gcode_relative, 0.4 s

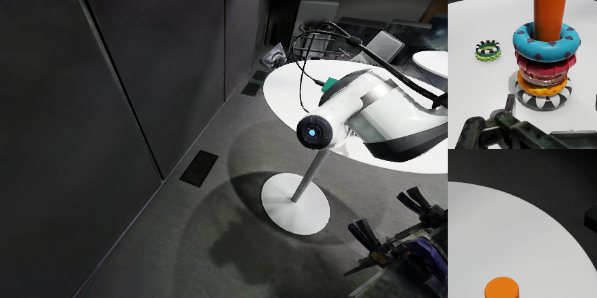R 539 -47 89, 28 -88 -39, -95 -30 0, 88. Camera 282 521 452, 62 -29 -73, -42 -91 0

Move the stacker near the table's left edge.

G91 G1 X-0.3 Y-0.6 Z0.0
